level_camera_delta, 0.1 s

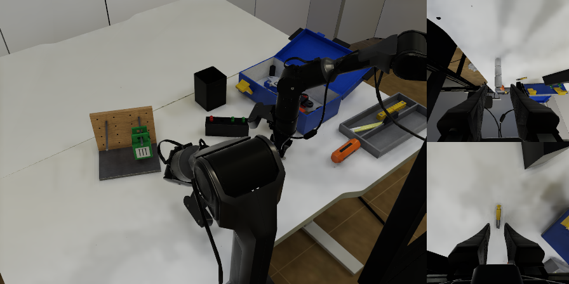R 179 766 794, -1 100 1, 36 -1 93, 25. L 69 703 588, 57 74 35, -52 0 85, 43. Camera 803, 0 68 73, 100 0 0

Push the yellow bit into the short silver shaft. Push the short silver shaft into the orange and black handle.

R503498502499501498501 L500500500500500500501
